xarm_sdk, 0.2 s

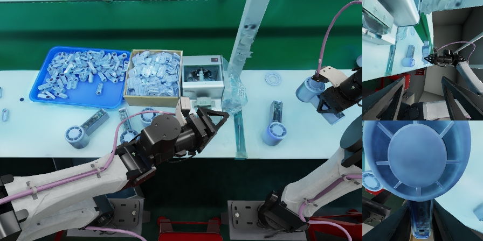R 295 -409 110, -1 10 -99, 48 -87 -10, 29. L 211 -82 180, 48 -83 -28, 15 -24 96, 69. Camera -5 -1 704, 39 2 -92, 2 -100 -2
right.set_servo_cartesian([295.3, -408.7, 109.9, -174.5, -2.3, 28.6])
right.set_gripper_position(279)
left.set_servo_cartesian([210.8, -81.6, 179.6, 106.1, 0.5, 30.1])
left.set_gripper_position(658)

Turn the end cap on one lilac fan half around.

right.set_servo_cartesian([307.1, -454.5, 86.5, -177.9, -7.1, 56.6])
right.set_gripper_position(0)
left.set_gripper_position(660)
